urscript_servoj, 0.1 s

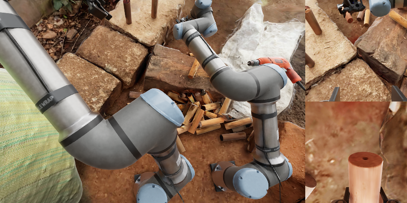R joints -77 -151 -44 -63 87 -115, 915 -147 55, 22 0 -98, 77 61 18, 37. L joints -59 -121 -37 -120 58 106, 699 309 457, 17 -52 -84, -95 -30 0, 67. Camera 190 234 924, 29 -11 -95, -12 -99 7
servoj([-1.3383, -2.6288, -0.7609, -1.1035, 1.5154, -2.0060]) # right
rq_move(148) # right
servoj([-1.0244, -2.1167, -0.6534, -2.0953, 1.0073, 1.8439]) # left
rq_move(59) # left

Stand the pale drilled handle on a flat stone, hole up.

servoj([-1.3401, -2.4463, -0.9539, -0.9254, 1.7663, -1.6477]) # right
rq_move(255) # right
